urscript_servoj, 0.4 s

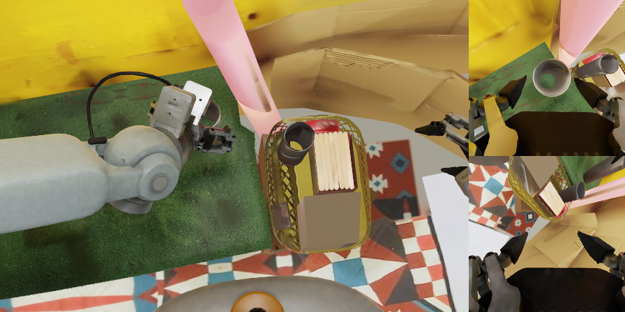R joints 11 -6 -67 113 -13 28 -30, 355 -310 131, 29 49 -82, 65 52 55, 91. L joints 138 51 -79 -117 -122 10 -39, 455 62 112, 43 -25 -87, -50 -87 0, 90. Camera 165 37 1111, 21 -2 -98, -10 -100 0
servoj([0.1869, -0.1096, -1.1728, 1.9695, -0.2351, 0.4845, -0.5283]) # right
rq_move(3) # right
servoj([2.4069, 0.8889, -1.3870, -2.0454, -2.1274, 0.1825, -0.6830]) # left
rq_move(6) # left

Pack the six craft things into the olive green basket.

rq_move(1) # right
servoj([2.4233, 0.9017, -1.3850, -2.0284, -2.1223, 0.1739, -0.6807]) # left
rq_move(118) # left
